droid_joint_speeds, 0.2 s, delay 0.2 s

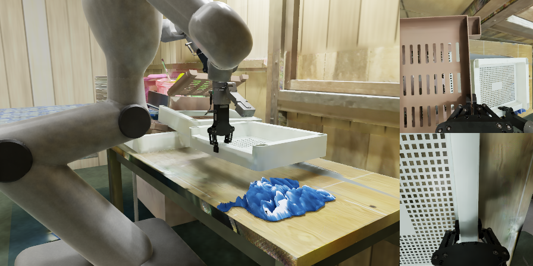R joints 22 49 -62 -118 141 -56 -80, 244 -170 85, -1 0 -100, -100 -7 1, 31. L joints -60 62 65 -116 -148 27 57, 427 137 295, 38 -39 -84, 7 -89 44, 2. Camera -290 -981 324, 48 85 -20, 87 -49 -1

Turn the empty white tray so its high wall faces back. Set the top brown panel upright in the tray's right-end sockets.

[-0.10, -0.18, -0.02, 0.19, -0.02, -0.08, 0.16, 1.00, 0.02, -0.02, -0.04, 0.01, 0.00, 0.01, 0.03, 1.00]
